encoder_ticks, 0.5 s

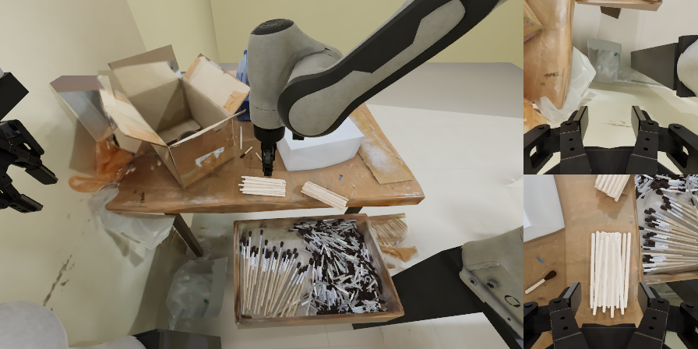R joints 33 25 20 -115 -13 137 123, 375 40 123, 0 -1 -100, -95 30 0, 58. L joints 13 -56 -7 -165 -8 109 60, 261 454 290, -1 -3 -100, -100 5 1, 46. Camera -5 150 561, 61 -15 -78, -23 -97 0
2418,2331,2277,744,1900,3607,3446,58,2198,1416,1969,166,1959,3289,2731,46

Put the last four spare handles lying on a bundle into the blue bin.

2429,2350,2266,759,1907,3626,3463,58,2211,1370,1985,139,1991,3278,2747,46
